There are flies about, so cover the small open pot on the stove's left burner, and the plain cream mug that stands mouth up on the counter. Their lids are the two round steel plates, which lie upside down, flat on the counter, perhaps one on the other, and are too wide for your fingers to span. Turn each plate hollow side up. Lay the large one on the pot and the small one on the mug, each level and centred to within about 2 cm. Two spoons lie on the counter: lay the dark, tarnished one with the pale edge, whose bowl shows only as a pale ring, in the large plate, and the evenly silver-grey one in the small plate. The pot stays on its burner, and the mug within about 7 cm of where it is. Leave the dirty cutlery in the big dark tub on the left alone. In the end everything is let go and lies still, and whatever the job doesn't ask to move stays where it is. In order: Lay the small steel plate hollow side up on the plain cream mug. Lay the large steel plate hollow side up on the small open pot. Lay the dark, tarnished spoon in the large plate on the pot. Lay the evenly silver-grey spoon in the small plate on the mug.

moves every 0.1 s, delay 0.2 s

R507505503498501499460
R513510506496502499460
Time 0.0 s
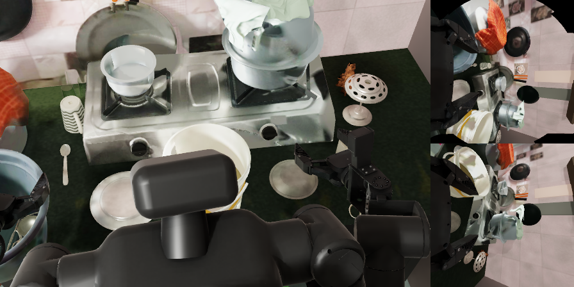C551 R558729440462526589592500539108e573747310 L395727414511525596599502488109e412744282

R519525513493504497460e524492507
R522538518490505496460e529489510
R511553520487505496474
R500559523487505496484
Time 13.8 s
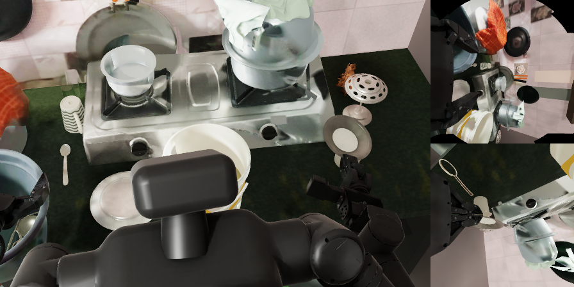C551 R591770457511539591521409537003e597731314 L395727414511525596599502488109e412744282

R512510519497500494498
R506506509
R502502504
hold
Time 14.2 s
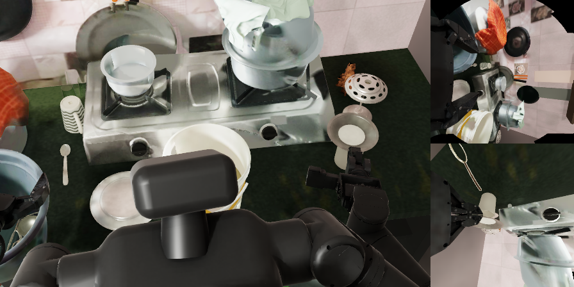C551 R597775465518544588508410544003e603730326 L395727414511525596599502488109e412744282

hold
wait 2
R502505501
R503510501
R505515501
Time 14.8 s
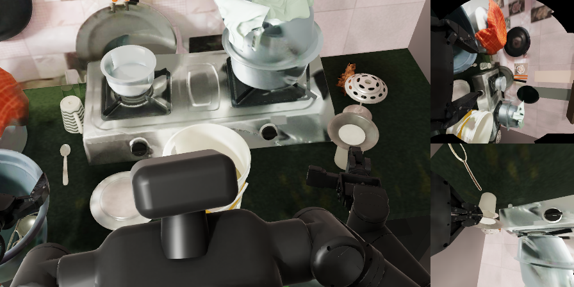C551 R596775465517544588508410544003e603731327 L395727414511525596599502488109e412744282

R505517502
R504513502
R503508501
R501503500501500500516
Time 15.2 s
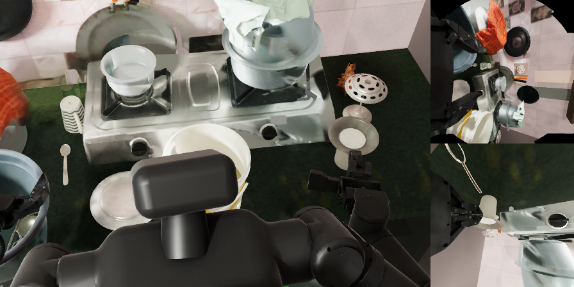C551 R598781466517545588508410544003e602732328 L395727414511525596599502488109e412744282

R501501500500501500516
R500501500500500500513
R499500500500500500505
hold
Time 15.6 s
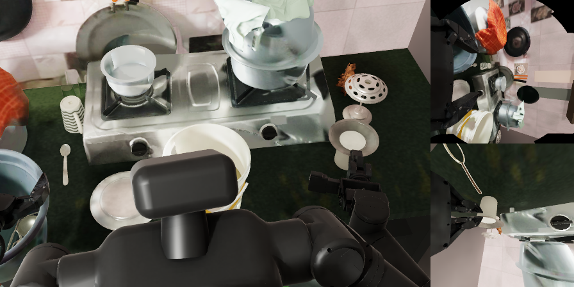C551 R599782466517544588508410543016e602732328 L395727414511525596599502488109e412744282

hold
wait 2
R499498495 L505507504498499500460
R498496490 L510514508496498500460
R498492480500502505522 L523527517492498500460
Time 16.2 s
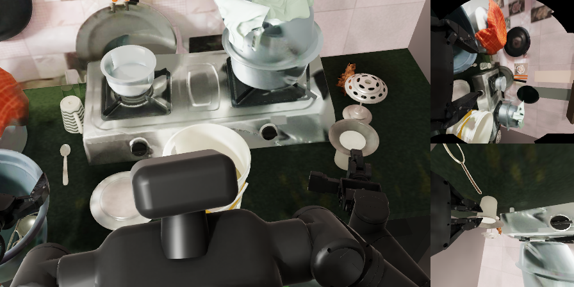C551 R598782466517544588508410543017e601732326 L395728414510526596599502489104e411744283

R497490473500504509522 L532538523489497501473e481506523
R497492467501510521517 L540543528488497500488e483512535
R498495465502516532506 L541547529487497499495
R501499464503521538500 L541547531487497499500
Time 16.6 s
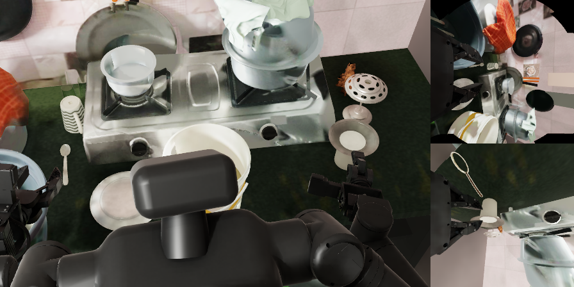C551 R596779456516546587526413542038e596733317 L404743422502540592600502497062e409748293

R502502464503523541500 L541546533488497499500
R503507465502524542500 L540546534488497498500e520517557
R506508467502525541500e450514480 L539548534487496498500e523512555
R506509469502525539500e455512488 L535548535487496498500
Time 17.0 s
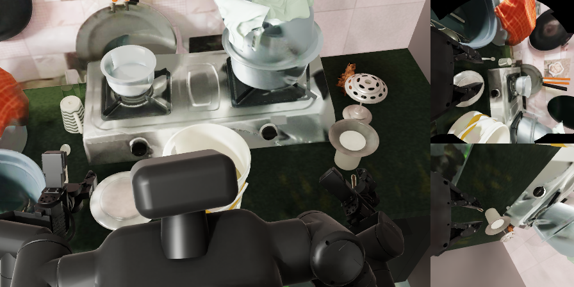C551 R595781441513553584580445523039e578740304 L418764435496557582600501504061e414756314

R507509470501525536500 L535549535488497497500
R507507478501519527500 L528547535491497498500
R507503487501513517500e499496493 L524546535494498499500e497496529
R506502493500506507500e511492493 L515534526497500500500e485494520
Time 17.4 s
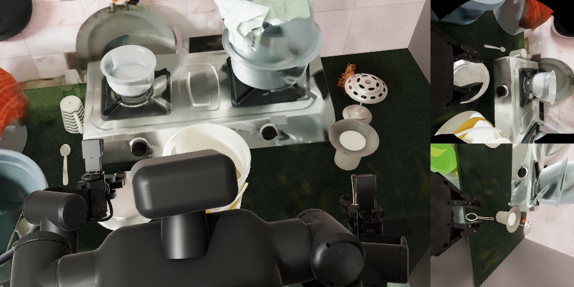C551 R595785430510558581599494492039e563744299 L430784448493570571599500510061e421758331

R505503495 L507524517
R503502497 L503510509
R502501498 L502504502
R502501499
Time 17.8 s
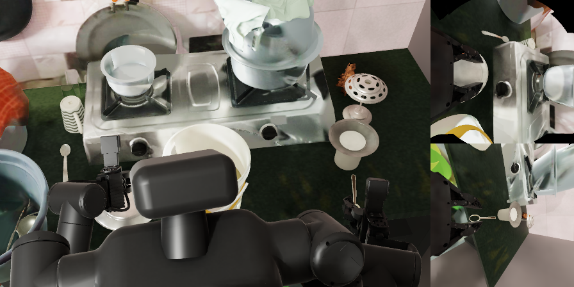C551 R596786429510559580599500487039e564743298 L435794456493572569599500510061e420757337

R502501499
R502500499
R502501499
R502501499
R502501499
R502501499
R502501499
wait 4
L499508509
L499517518
L498525526
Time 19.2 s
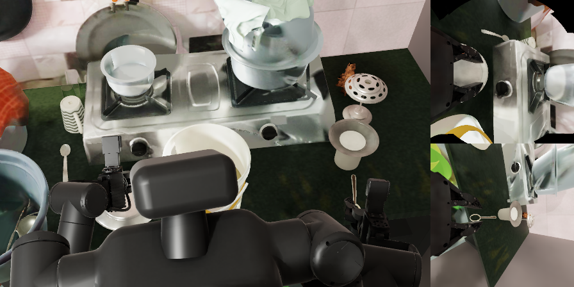C551 R597786428511559580599500487039e564743298 L435796458493572569599500510061e419757339

L499528531e490490526
L499521522e489491521
L498511513
L501504506
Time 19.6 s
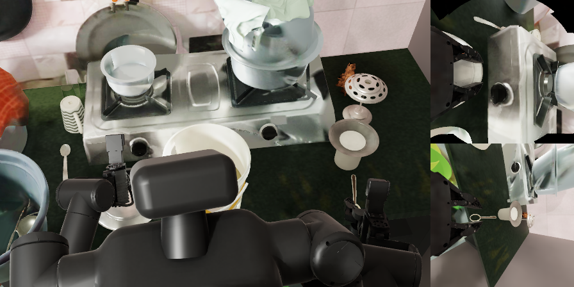C551 R597786428511559580599500487039e564743298 L434806468492572569599500511061e417755345

L500500503
L502499496
L502499490
L503499477
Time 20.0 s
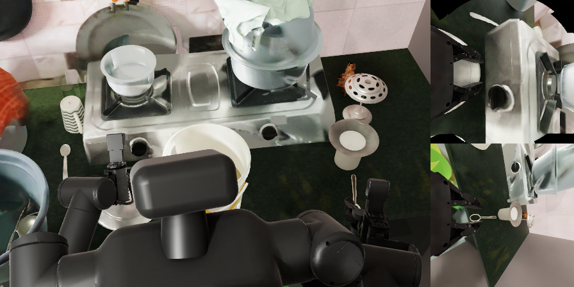C551 R597786428511559580599500487039e564743298 L434807469493572569599500510061e416754346

L503500467e488504473
L505502461e486503469
L505502460
L507503459
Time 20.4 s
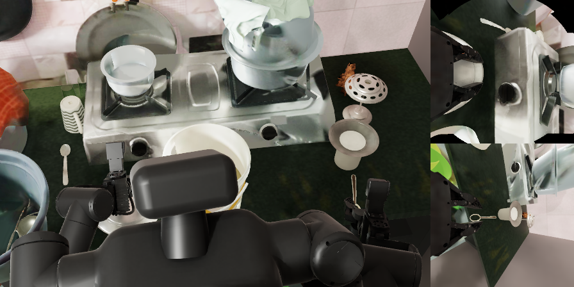C551 R597786428511559580599500487039e564743298 L435806458492571570599500511061e413755337

L505504460
L504504465
L503505470
L502505479
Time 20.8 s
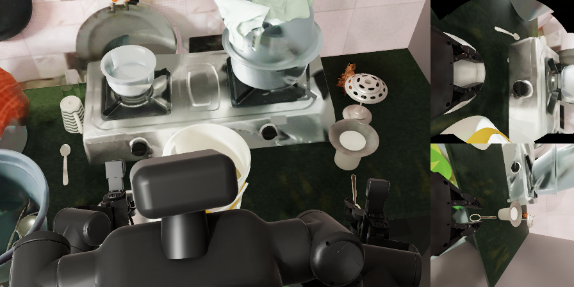C551 R597786428511559580599500487039e564743298 L437805444493571571599500511061e410756325

L501505486
L501505491
L500505494
L500505495
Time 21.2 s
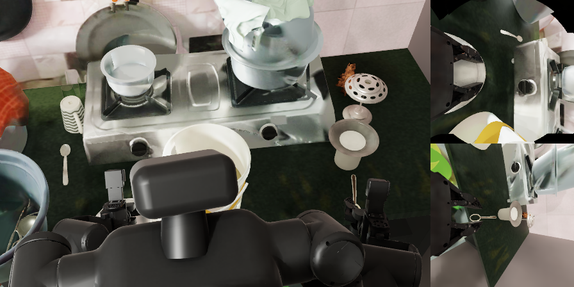C551 R597786428511559580599500487039e564743298 L438805439493570571599500511061e410756320

L500505495
L500505496
L500505496
L500505496
L500505496
L500505496
L500497495
L500489495
L501474485502497496479
L501462477507494493479
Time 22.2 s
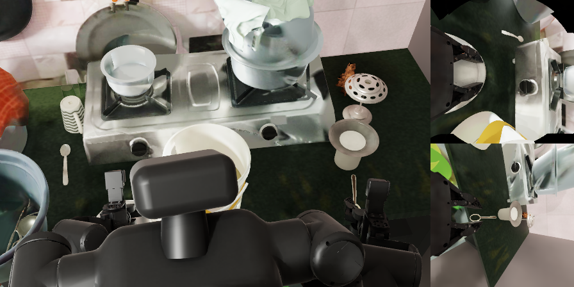C551 R597786428511559580599500487039e564743298 L438805437493572569599500510061e410755316

L502468462515488484485
L502477453522483477494
L503493442522483471500
L505500442523485466500
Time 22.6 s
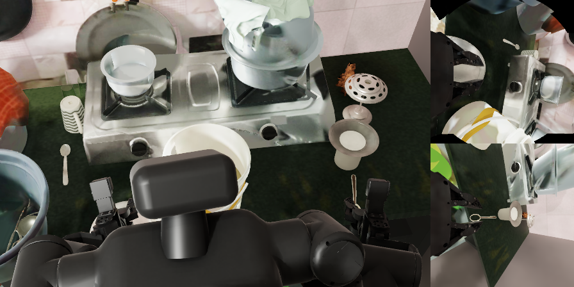C551 R597786428511559580599500487039e564743298 L438790426495556583594475523041e413750296

L500508443523486463500e538462441
L498514442523488462500e532472462
L498522448521493462500
L500526455521497462500
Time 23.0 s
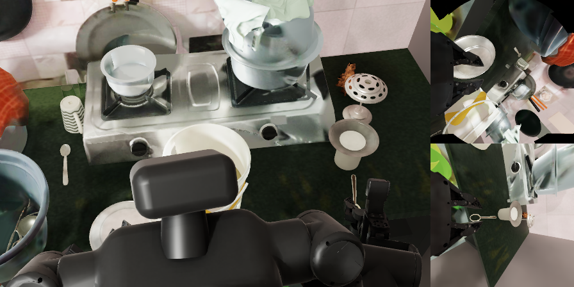C551 R597786428511559580599500487039e564743298 L440789405501523597561423517041e424738271

L497532468519499465500
L497538478518502467500
L497532492513503478500e489527532
L497525501507502487500e490522529
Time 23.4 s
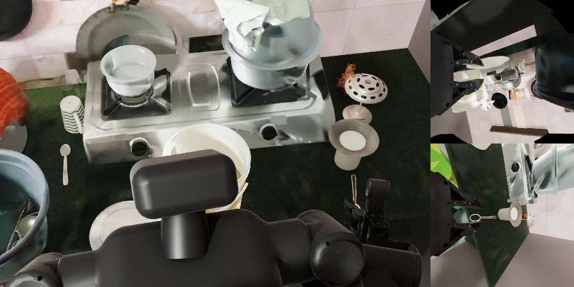C551 R597786428511559580599500487039e564743298 L440801389505491599510401491041e427739272

L501510504504502494500
L501503503
L501499502
L500498502
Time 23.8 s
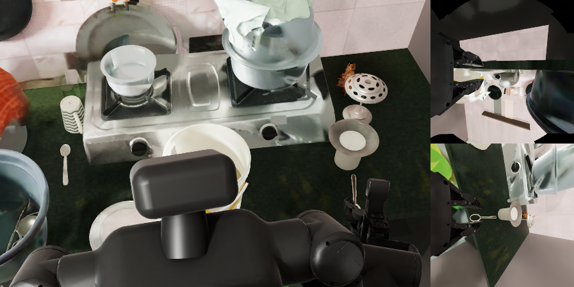C551 R597786428511559580599500487039e564743298 L439807389505485599499401485041e425745280

L500498502
L500498502
L500498502
L500498502
L500498502
L500498502
L500498502
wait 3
L500498506
L500498510
L501497516
L501498520
